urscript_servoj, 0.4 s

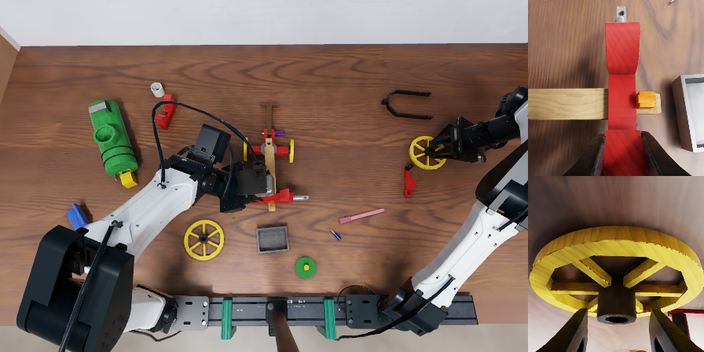R joints -33 145 119 -77 -26 64, 400 -432 34, 9 48 -87, -98 18 0, 34. L joints -20 92 50 -30 37 61, 256 45 98, 1 -64 -77, -100 -3 1, 20. Camera 56 27 794, 34 0 -94, 0 -100 0
servoj([-0.5789, 2.5226, 2.0737, -1.3462, -0.4580, 1.1086]) # right
rq_move(162) # right
servoj([-0.3457, 1.6125, 0.8681, -0.5252, 0.6499, 1.0615]) # left
rq_move(200) # left

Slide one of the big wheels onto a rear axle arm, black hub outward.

servoj([-0.5757, 2.5276, 2.0507, -1.3203, -0.4649, 1.1136]) # right
rq_move(161) # right
rq_move(243) # left
